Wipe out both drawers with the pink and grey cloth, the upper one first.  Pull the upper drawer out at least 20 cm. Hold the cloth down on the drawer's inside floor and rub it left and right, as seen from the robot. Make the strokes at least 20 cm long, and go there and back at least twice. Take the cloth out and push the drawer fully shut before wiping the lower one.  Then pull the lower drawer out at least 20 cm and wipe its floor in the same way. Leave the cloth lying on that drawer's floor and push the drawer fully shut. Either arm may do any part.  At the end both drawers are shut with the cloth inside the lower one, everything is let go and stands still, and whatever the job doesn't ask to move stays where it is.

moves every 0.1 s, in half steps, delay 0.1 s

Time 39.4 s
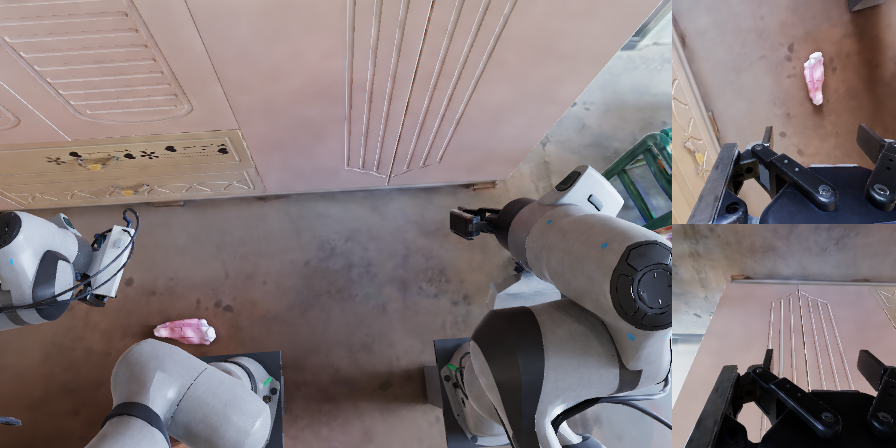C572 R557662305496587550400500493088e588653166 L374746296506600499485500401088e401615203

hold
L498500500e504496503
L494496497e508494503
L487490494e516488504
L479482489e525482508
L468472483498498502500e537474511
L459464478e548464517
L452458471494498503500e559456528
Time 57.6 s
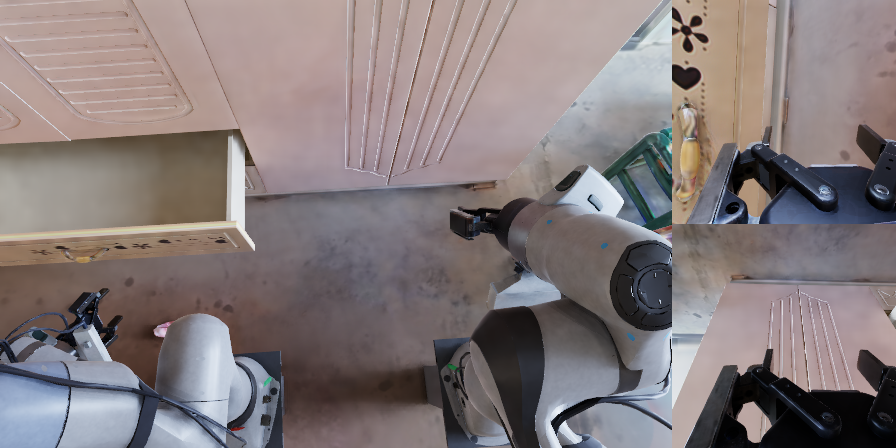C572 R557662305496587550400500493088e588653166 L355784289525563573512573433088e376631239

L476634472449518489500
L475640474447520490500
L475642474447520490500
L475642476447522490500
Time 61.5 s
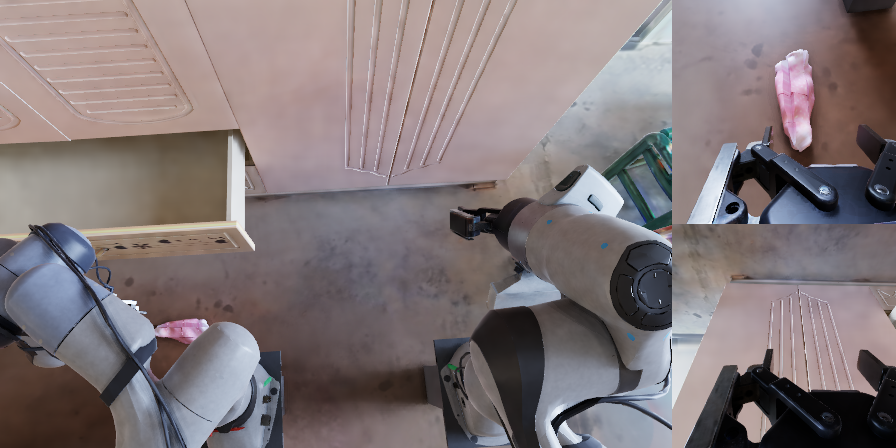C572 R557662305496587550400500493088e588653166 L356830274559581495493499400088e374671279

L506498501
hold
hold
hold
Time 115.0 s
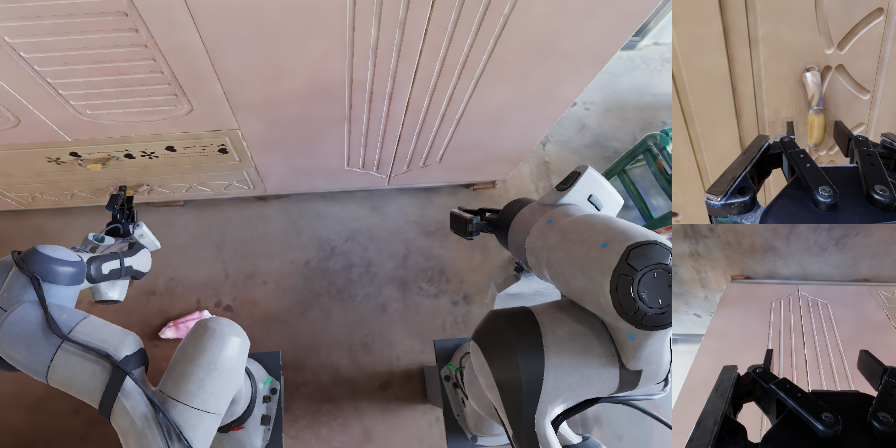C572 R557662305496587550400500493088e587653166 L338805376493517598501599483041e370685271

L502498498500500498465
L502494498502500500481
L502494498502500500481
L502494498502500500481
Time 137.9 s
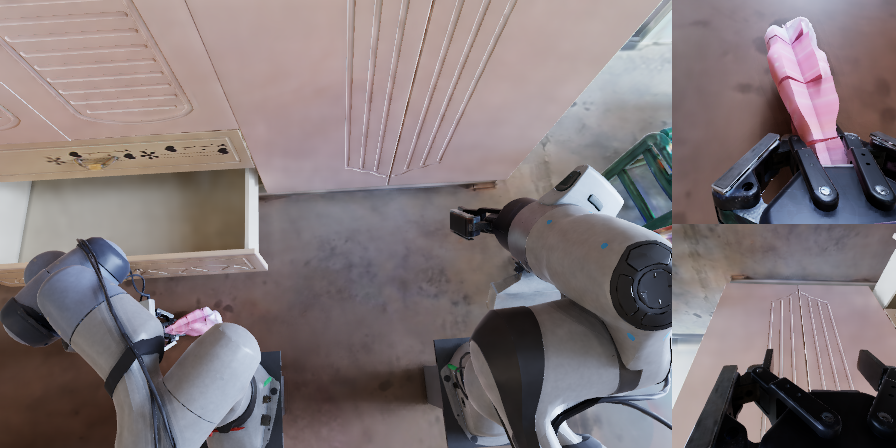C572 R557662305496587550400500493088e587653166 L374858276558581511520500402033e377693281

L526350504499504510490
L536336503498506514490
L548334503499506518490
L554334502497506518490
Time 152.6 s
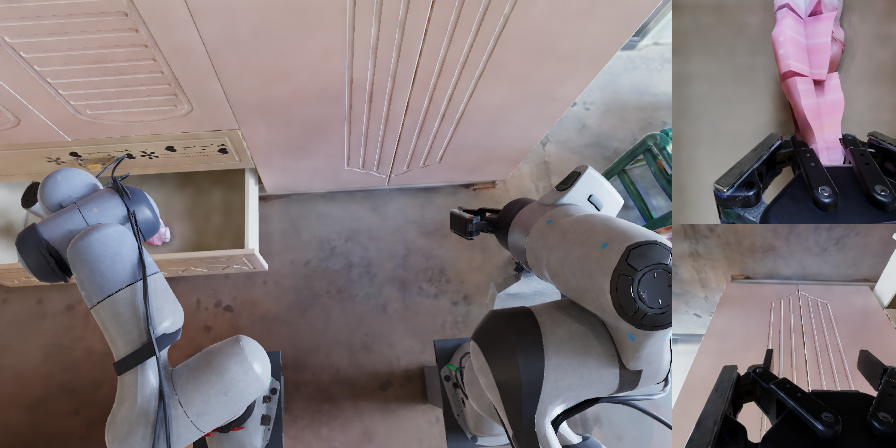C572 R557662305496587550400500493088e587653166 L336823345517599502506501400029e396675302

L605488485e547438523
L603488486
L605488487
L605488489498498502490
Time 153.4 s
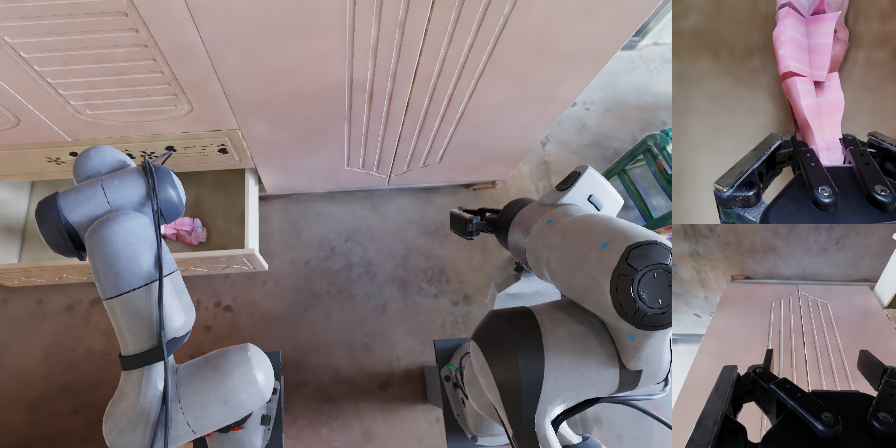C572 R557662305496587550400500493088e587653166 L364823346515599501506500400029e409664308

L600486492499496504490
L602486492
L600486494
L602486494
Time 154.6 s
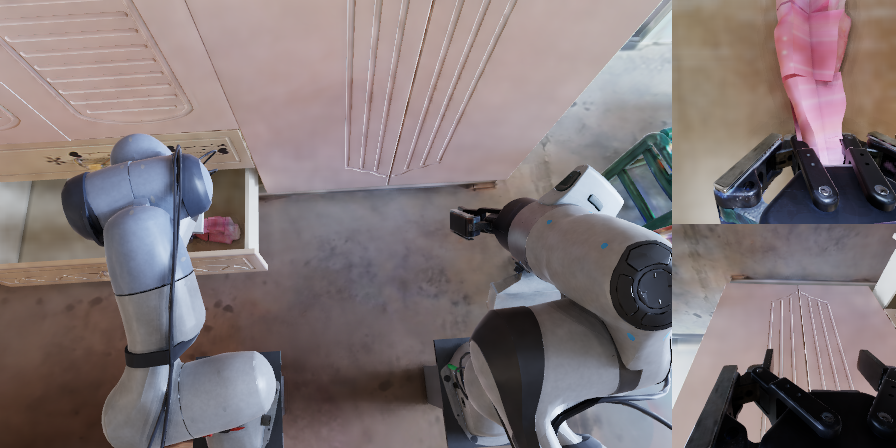C572 R557662305496587550400500493088e587653166 L385823346509600501507500400029e420660311

L402520506e462540497
L401524502498502500490e462546497
L405524501
L405522501
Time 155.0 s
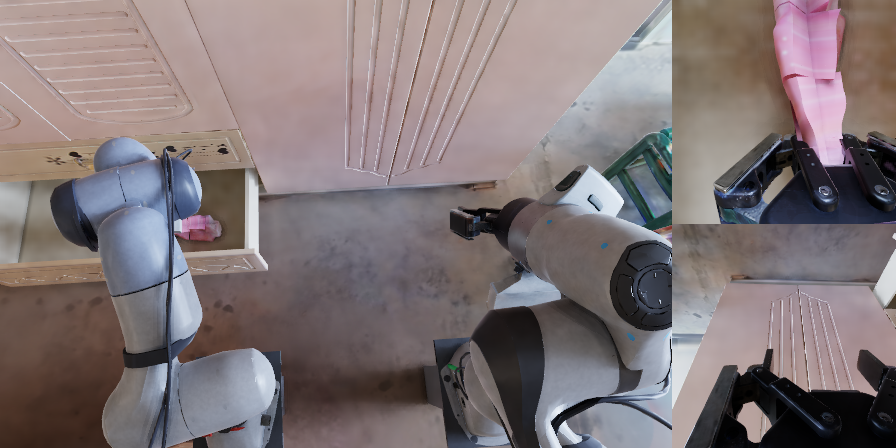C572 R557662305496587550400500493088e587653166 L370822347509600502509501400029e415662310

L403522498498504502490
L402520494
L398520492
L396520491
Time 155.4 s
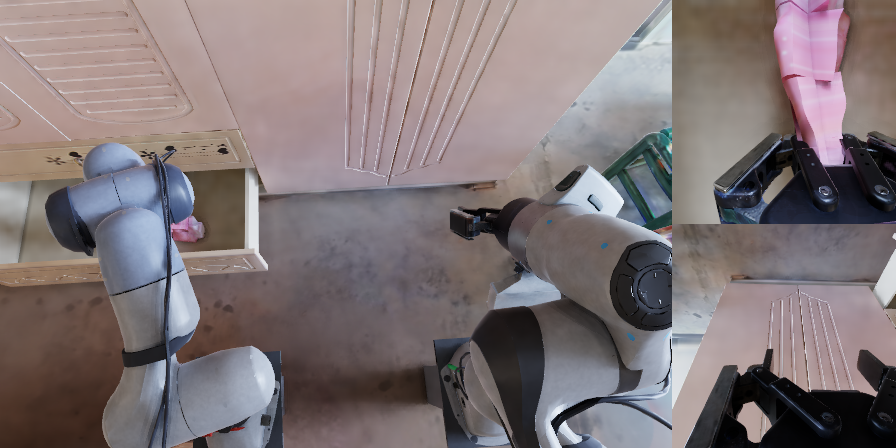C572 R557662305496587550400500493088e587653166 L357823346508600502509501400029e411666309

L400520492498504502490
L398522492
L398522492
L400524492
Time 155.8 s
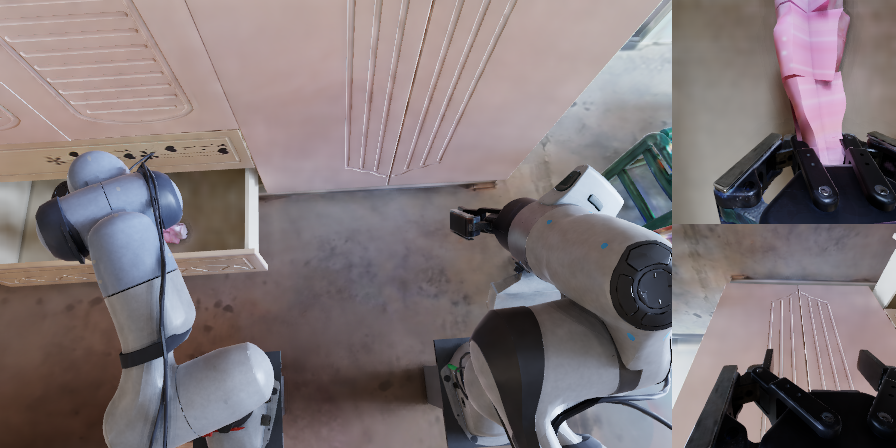C572 R557662305496587550400500493088e587653166 L343823346507600502509502400029e405670307

L396524489496504501490
L392524489
L397524487
L395524487495502503490
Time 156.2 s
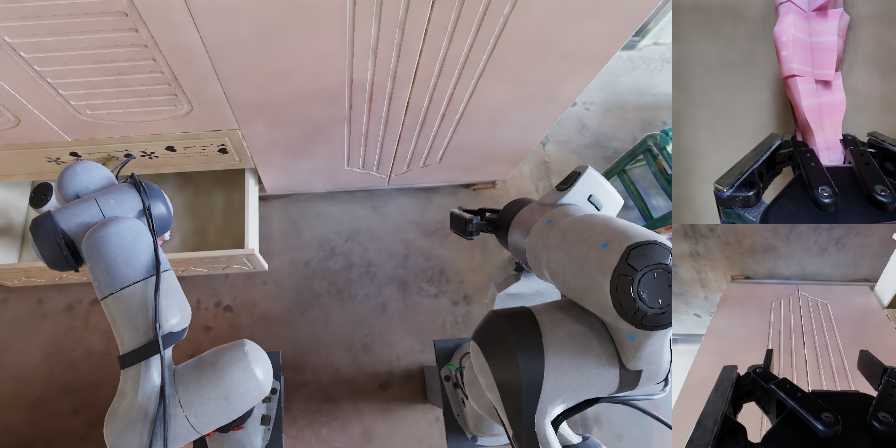C572 R557662305496587550400500493088e587653166 L329823345507600503508502400029e399676304

L393524487
L395524487495500503490
L452520485495498503490
L508514483494496503490
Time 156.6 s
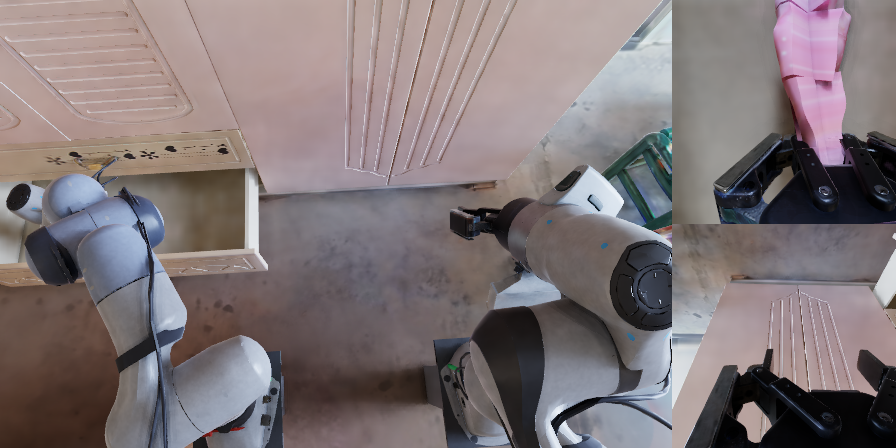C572 R557662305496587550400500493088e587653166 L316823345506600503506503400029e394683301

L559506480494496503490
L559502484494496503490
L577492481494496503490
L590486474496494501490
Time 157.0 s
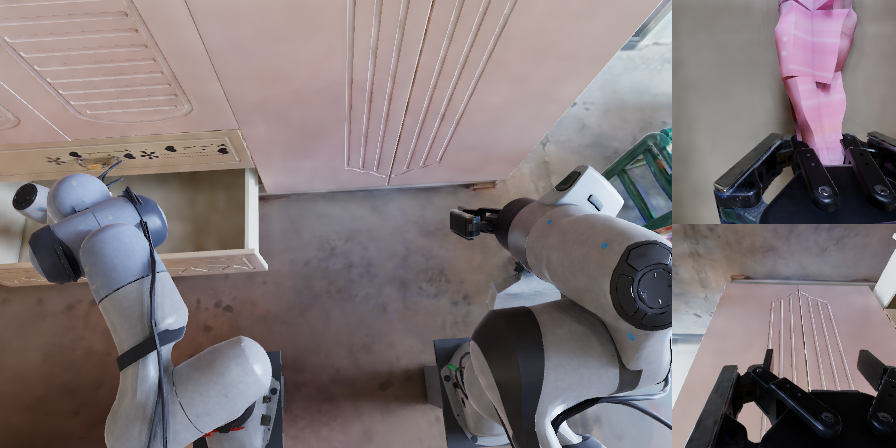C572 R557662305496587550400500493088e587653166 L319824345503600502504502400029e396682302

L603482470496492501490
L585484470498492500490
L589486472498494500490
L592488479
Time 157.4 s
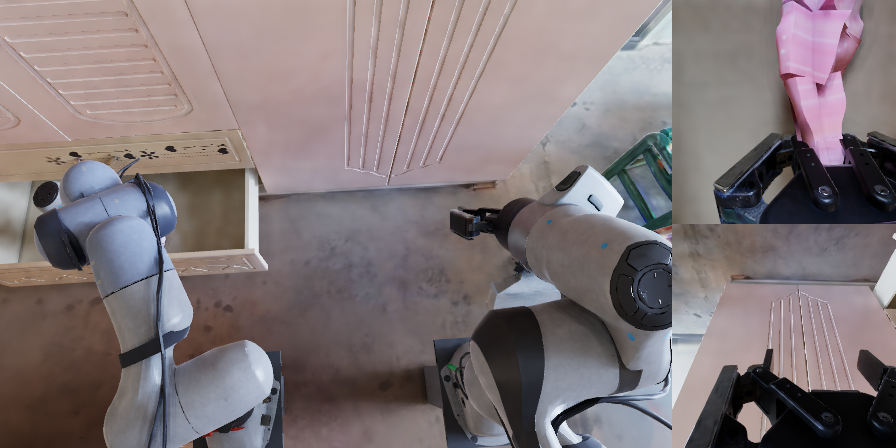C572 R557662305496587550400500493088e587653166 L330823345502600501505501400029e401676306

L600490482
L609492487
L613492488498498500490e554450520
L611490489e554454518
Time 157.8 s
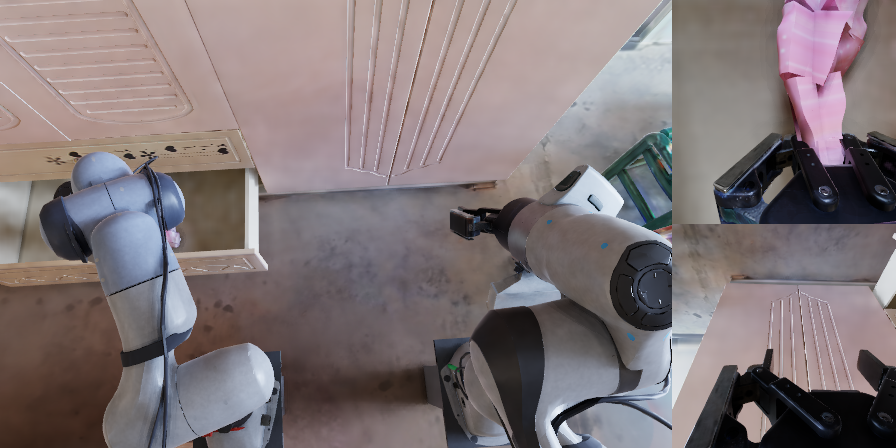C572 R557662305496587550400500493088e587653166 L343823345502600501507501400029e407671308

L611492489498498502490
L608492491
L608494491500498502490
L608494491
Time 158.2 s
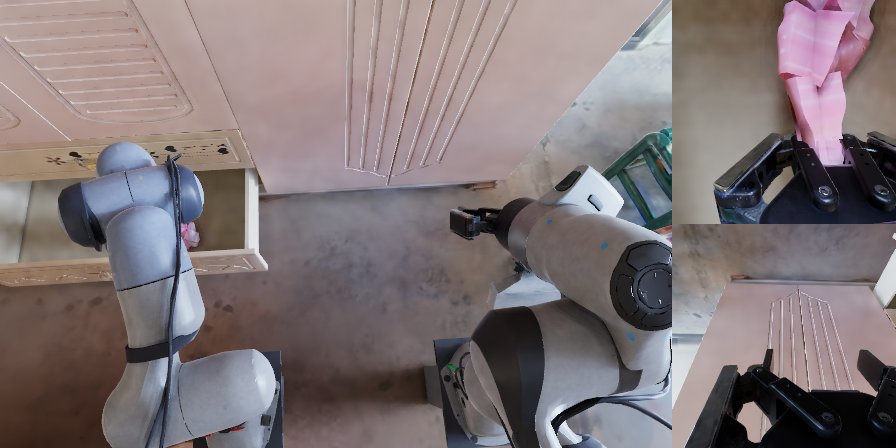C572 R557662305496587550400500493088e587653166 L358824346500600501506501400029e415667311

L608496493
L604496492498496500490
L582496489
L572496490498494500490
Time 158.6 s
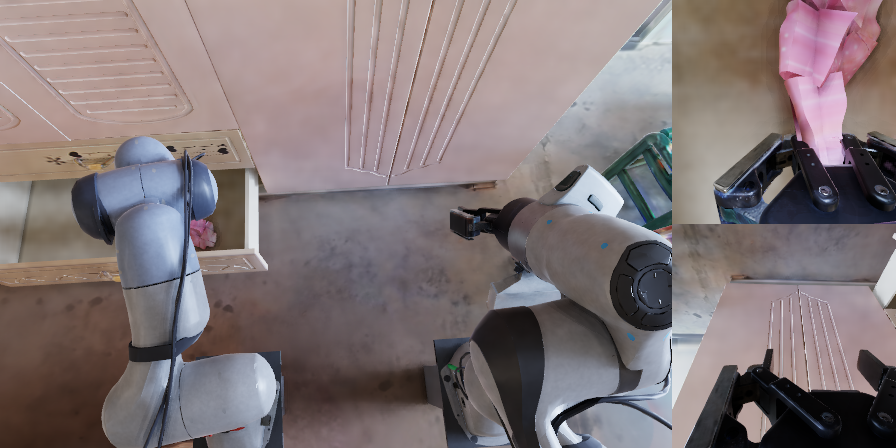C572 R557662305496587550400500493088e587653166 L371824348499600501505501400029e422665313

L564496489498494500490
L562498489498492500490
L560498488498492500490
L556498490498492500490
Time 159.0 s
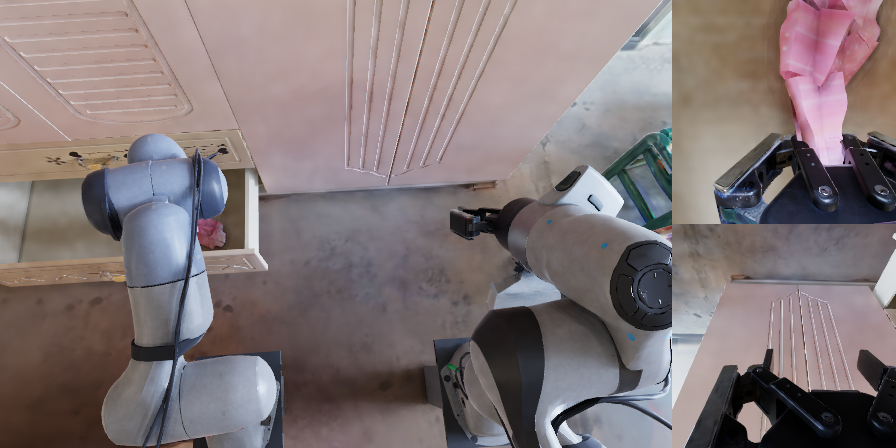C572 R557662305496587550400500493088e587653166 L378824348498600501504501400029e426664314

L550500489498492498490
L548500489498492498490
L544500488498492498490
L544500488498494498490
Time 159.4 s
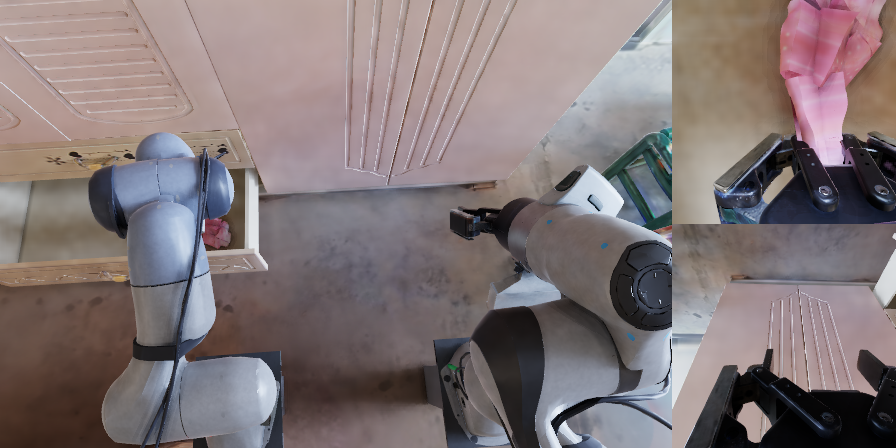C572 R557662305496587550400500493088e587653166 L382824348497600501504501400029e428663314

L546500488498494498490
L540500489498494498490
L536500489498492498490
L532500488498492498490
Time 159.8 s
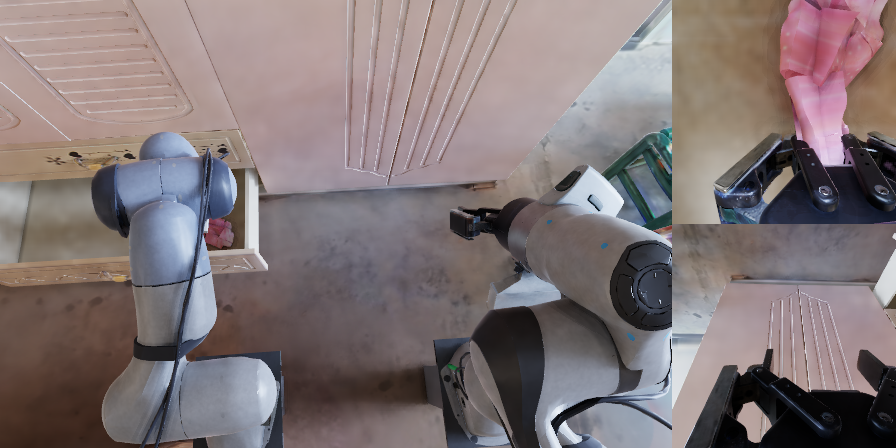C572 R557662305496587550400500493088e587653166 L384824349497600501504501400029e429663314

L528500488498492498490
L526498488498492498490
L526498488498492498490
L524498489498494498490
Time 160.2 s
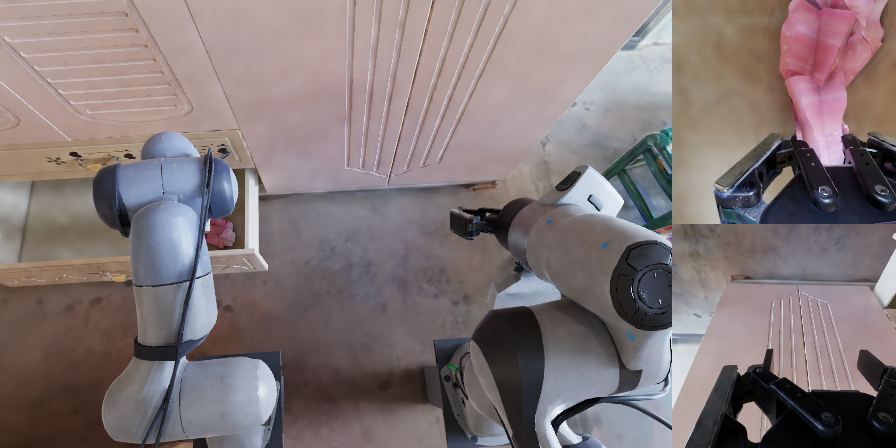C572 R557662305496587550400500493088e587653166 L385824348497600500505501400029e430663314

L519500491
L509500495
hold
L494500499
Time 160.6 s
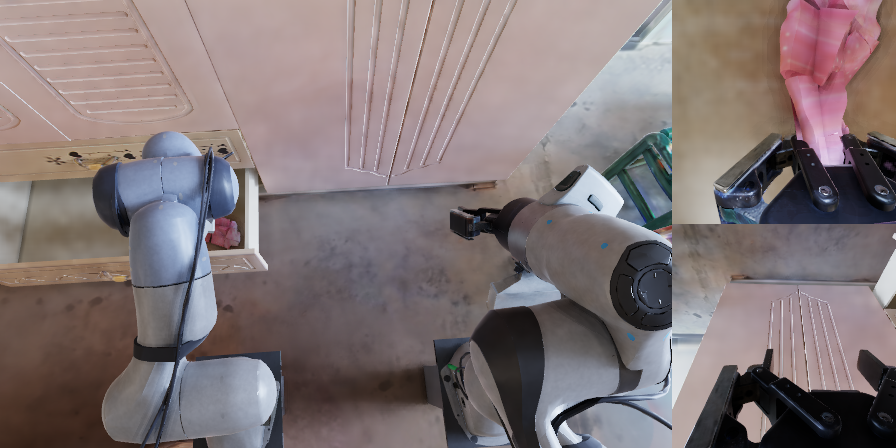C572 R557662305496587550400500493088e587653166 L388824347498600500508500400029e430662314

L494498501
L494498501
L494498501
L494498501
L494498501
L494498501
L494498501
L494498501
L494498501
L494498501
L494498501502500500540
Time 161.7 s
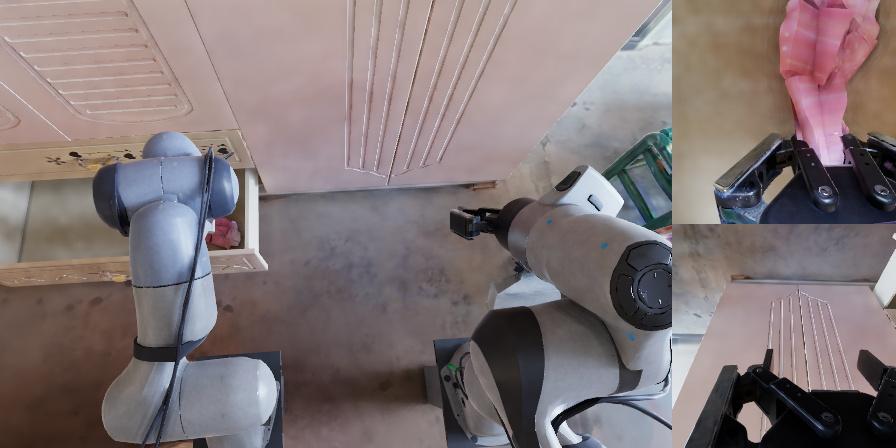C572 R557662305496587550400500493088e587653166 L388824347498600500507500400029e430662314

L496498501502500500540
L498500502502500500540
L502500502500500498540
L506500503500502498538
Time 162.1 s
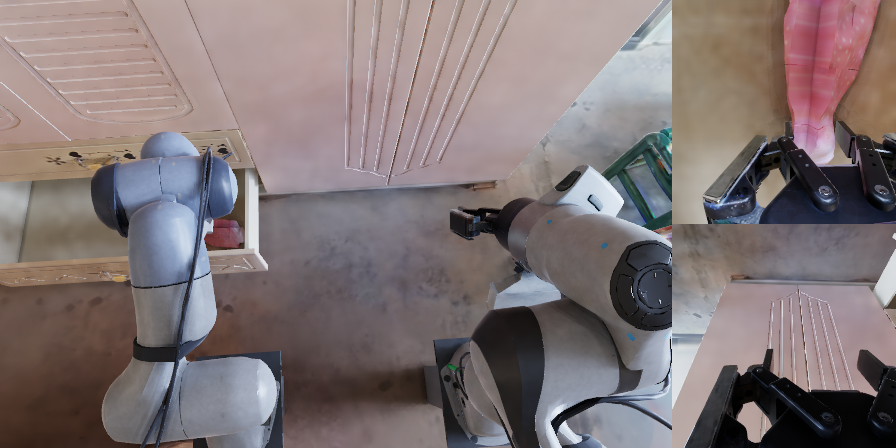C572 R557662305496587550400500493088e587653166 L387824347497600500508500400057e430662314

L508500503500502498525
L508480501500502498512
L506458501
L505416497501502496500
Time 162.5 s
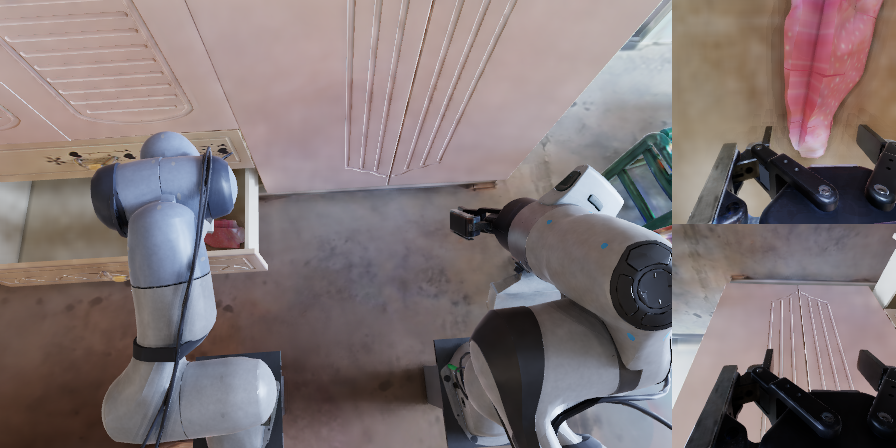C572 R557662305496587550400500493088e587653166 L387823347497600500508500400088e430660314

L503380492499502494500
L502354484498502484500
L503340480499500476500
L501338476499498467500
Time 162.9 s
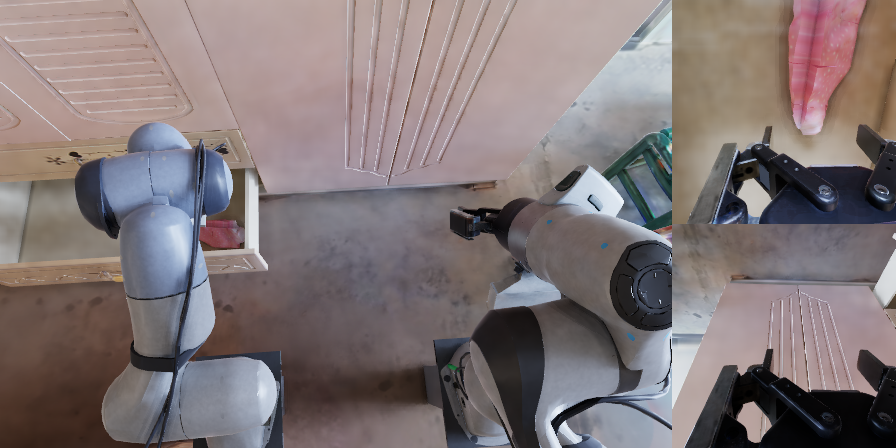C572 R557662305496587550400500493088e587653166 L386809348501600502507501400088e430649310

L500340474499498464500
L498344473501500462500
L495348475503498462500
L492362456510498461500
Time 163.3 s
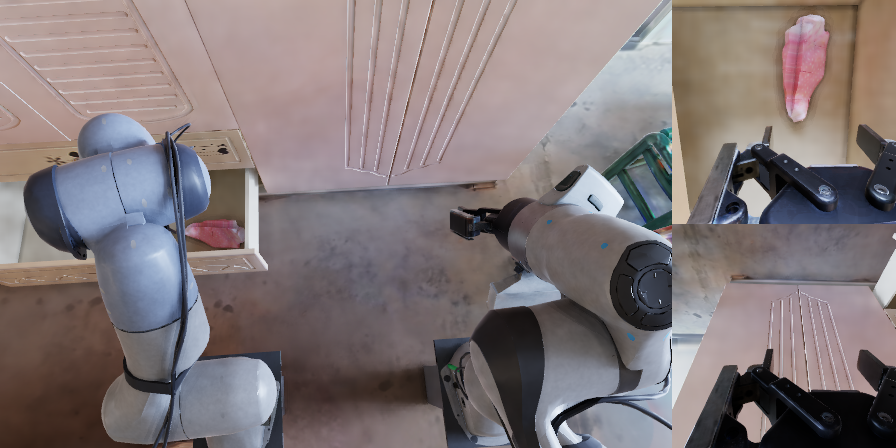C572 R557662305496587550400500493088e587653166 L385786346518598502507500400088e428630299

L491376436514498460500
L490414416519500464500
L491446406522500471500
L494470410525498477500
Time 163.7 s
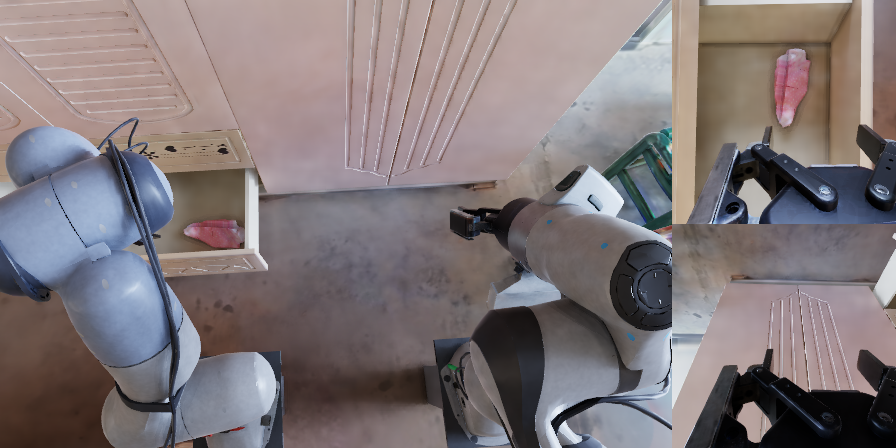C572 R557662305496587550400500493088e587653166 L383769336536593508509505400088e421619287

L497484419527496478500
L498488425529494480500
L495488433529494480500
L489490434533492482500
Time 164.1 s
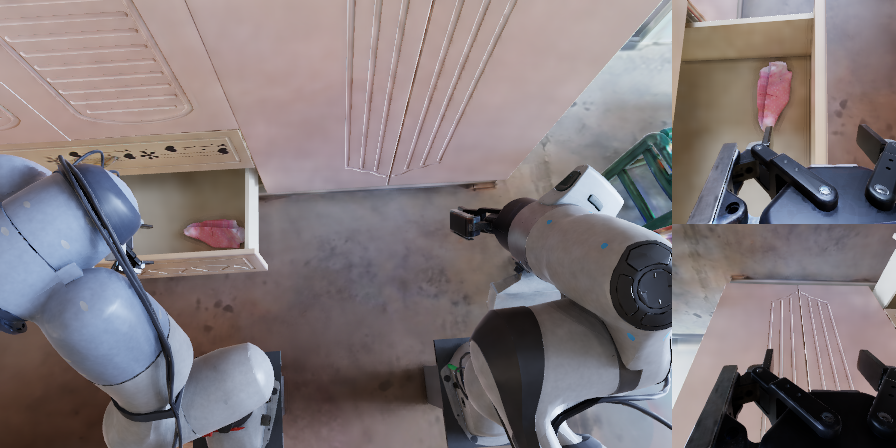C572 R557662305496587550400500493088e587653166 L382768320546587517510514401088e415615279

L483490433534490485500
L479490434534490487500
L468502439538488491500
L457514445543486498500
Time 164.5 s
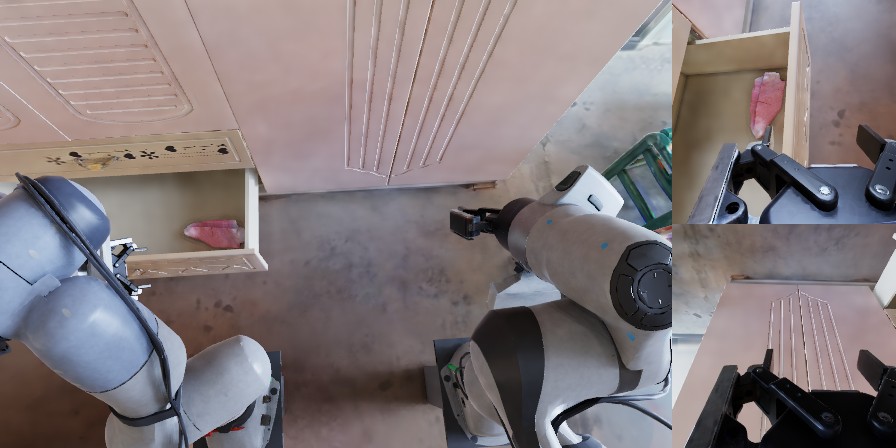C572 R557662305496587550400500493088e587653166 L381768306553579529514526404088e408615274

L454522457538486501500
L444546470539484512500
L434564485540482520500
L428580498540480528500
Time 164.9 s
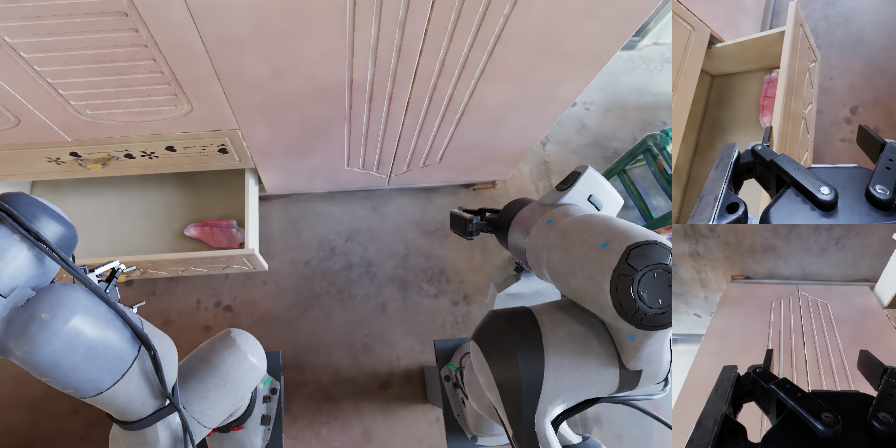C572 R557662305496587550400500493088e587653166 L376770297550573548520544412088e400617269

L424588506540480532500
L420592511540478534500
L411592514540478534500
L407592513539478536500
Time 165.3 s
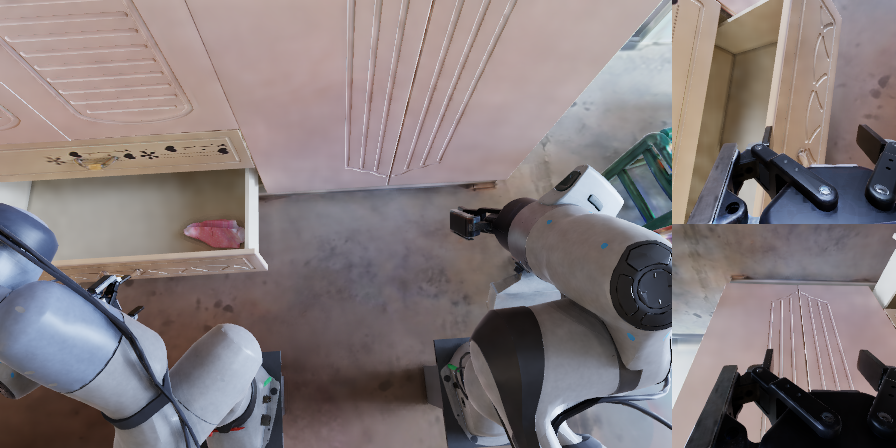C572 R557662305496587550400500493088e587653166 L369779295533567566520563425088e390625268

L404594511541478536500
L402596508541478538500
L402600504541478538500
L404602507539476538500
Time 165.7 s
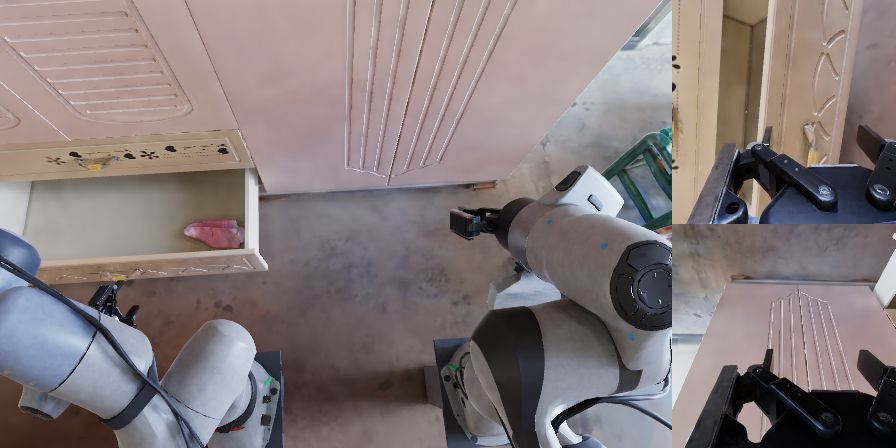C572 R557662305496587550400500493088e587653166 L360789296515556581515580442088e378638264

L404604509539476538500
L418592537530480532500e442636468
L431580563523486525500e463614489
L443562573514490518500
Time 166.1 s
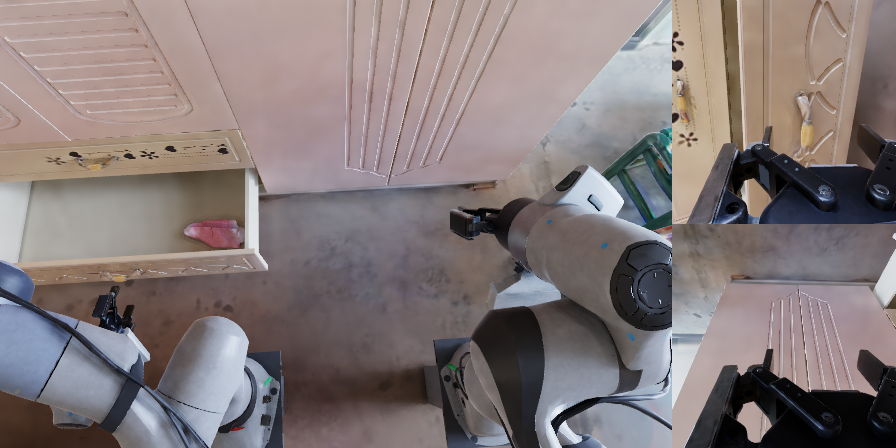C572 R557662305496587550400500493088e587653166 L351800298499542591508590458088e368654258

L454542570508494513500
L461530559505494511500
L469526550501496510500
L473526545499496508500
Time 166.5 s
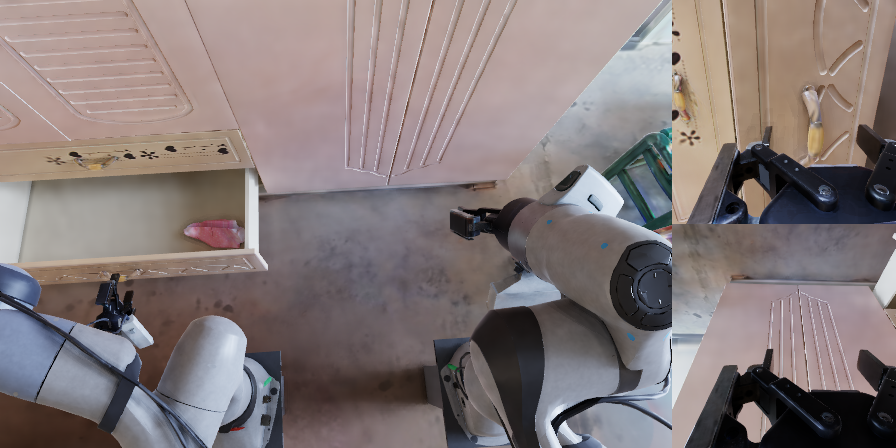C572 R557662305496587550400500493088e587653166 L347803308496536593505593464088e366661258

L475528549497496508500
L474530553495494507500
L474530571495494505500
L472528595495496505500
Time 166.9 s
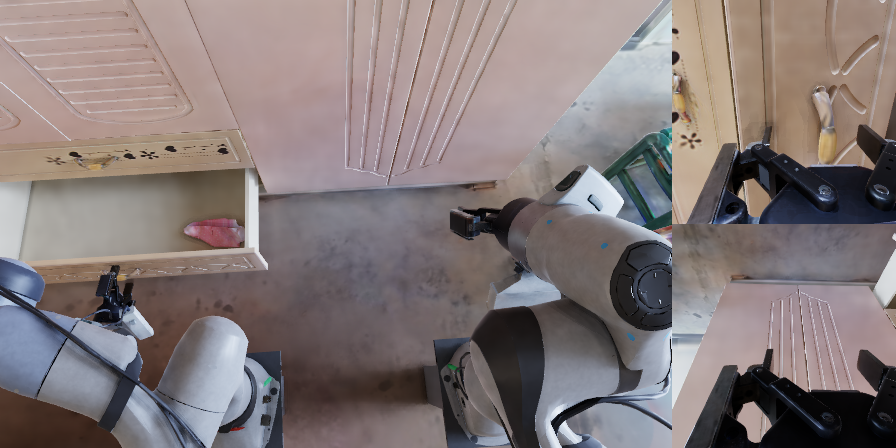C572 R557662305496587550400500493088e587653166 L347803313495536593505593464088e367661261

L472526611497498506500
L470526625497498506500
L472524629
L472524625
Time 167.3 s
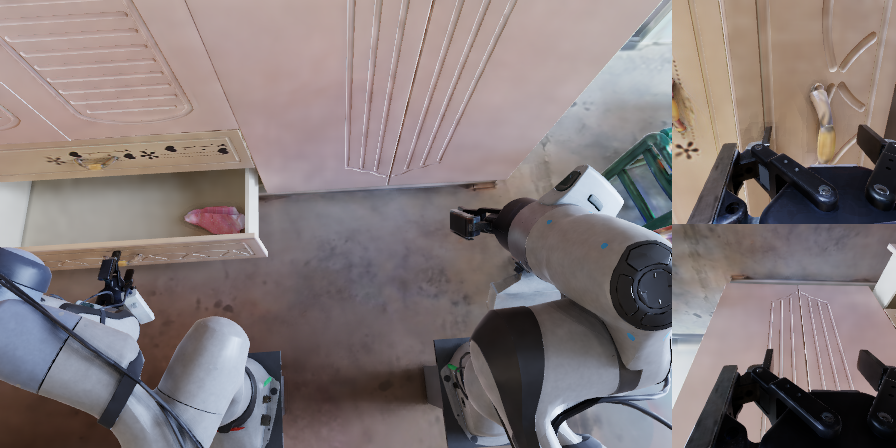C572 R557662305496587550400500493088e587653166 L346803325495537593502593463088e368661265

L472524623
L471524619
L472524615e514542544
L471524617500494500500e514546542
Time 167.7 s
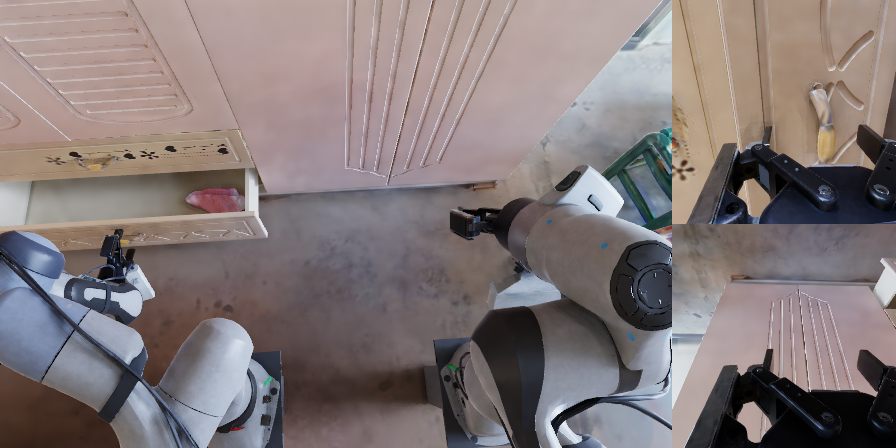C572 R557662305496587550400500493088e587653166 L345803340496538593501593462088e371662271

L469524619502492498500
L469524619502492498500
L469524621502492498500
L469524621502492500500
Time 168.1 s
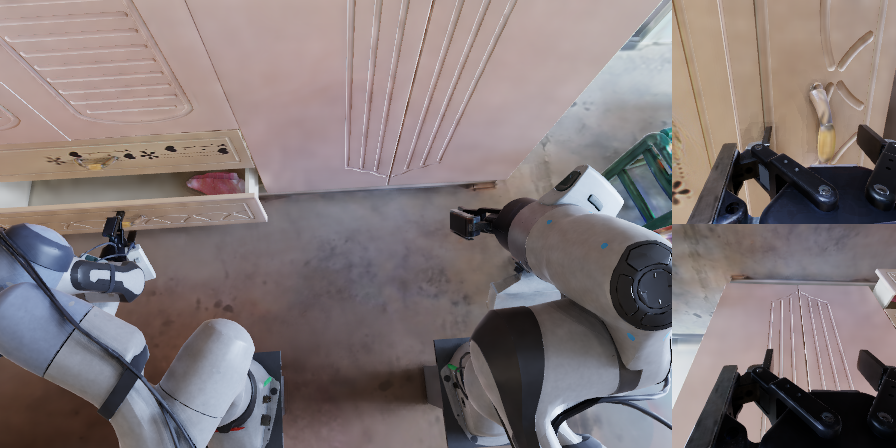C572 R557662305496587550400500493088e587653166 L344803354496538593501593462088e373664275

L468524615502492500500
L469524593502492498500
L470524581502492498500
L470526569500490498500
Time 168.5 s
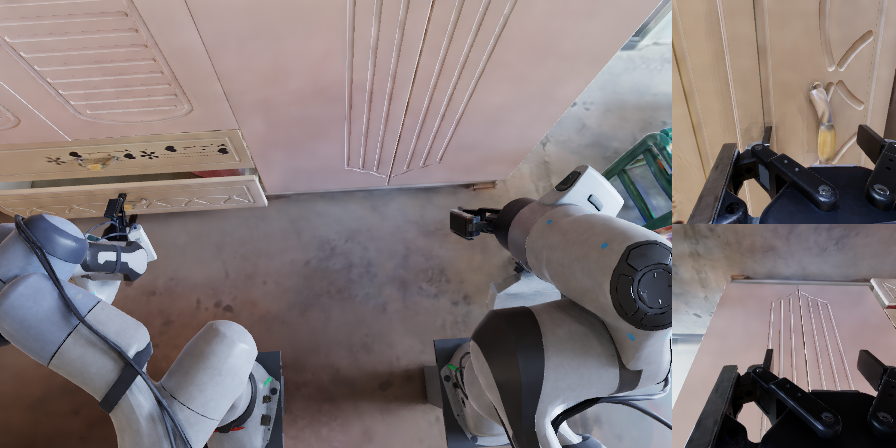C572 R557662305496587550400500493088e587653166 L343803367497538593501593462088e375667280

L471526561500490498500
L473526549500490498500
L475526545500490498500
L476526543500490500500
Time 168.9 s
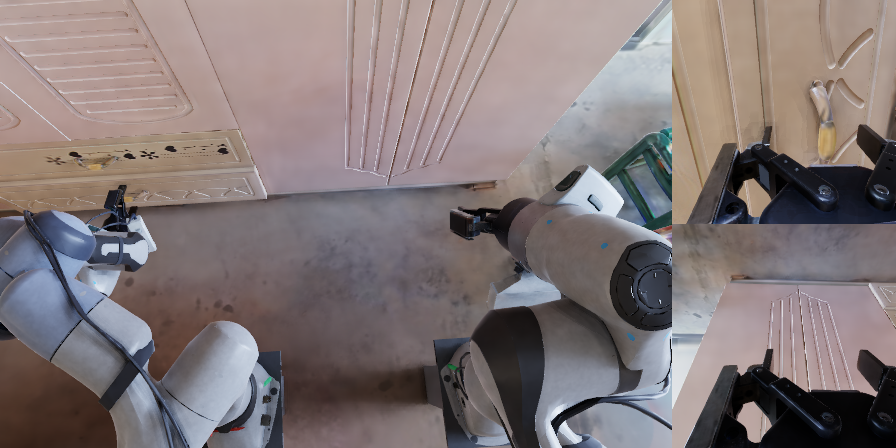C572 R557662305496587550400500493088e587653166 L342803373497538593501593462088e376669282

L476526543500490500500
L478524543502490498500
L477524545502492498500
L479524546502492498500
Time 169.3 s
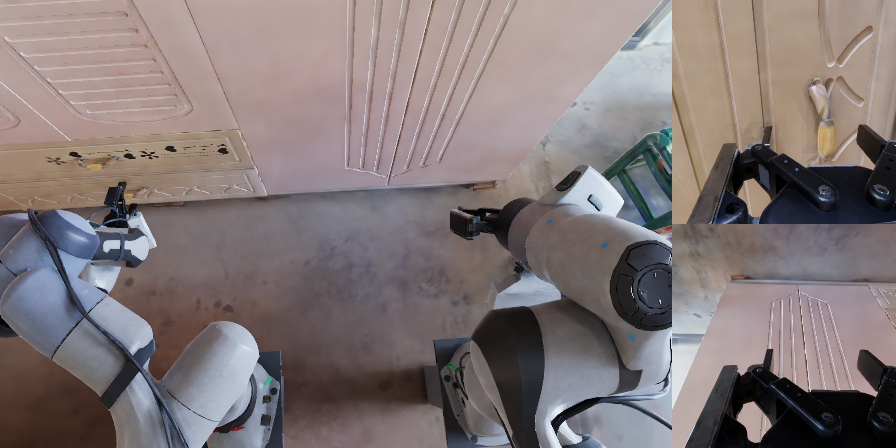C572 R557662305496587550400500493088e587653166 L342803375496538593501593462088e377670283

L478524541500492498500
L481524536500490498500
L481524532500490498500
L482522528500490498500
